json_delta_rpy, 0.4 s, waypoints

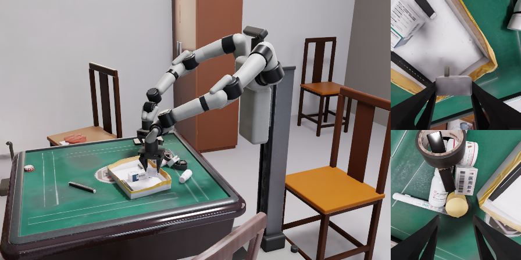R 502 -105 83, 2 3 -100, 72 70 3, 50. L 552 187 94, 0 0 -100, -87 50 0, 49. Camera 890 1712 840, -31 -89 -34, -94 33 0

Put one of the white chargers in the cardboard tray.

{"right": {"position": {"x": 1.1, "y": -2.4, "z": 0.2}, "rotation": {"roll": 0.0, "pitch": -0.1, "yaw": 0.1}, "grip": 0.57}, "left": {"position": {"x": 1.4, "y": -2.6, "z": 1.5}, "rotation": {"roll": -0.2, "pitch": -0.1, "yaw": -0.3}, "grip": 0.43}}
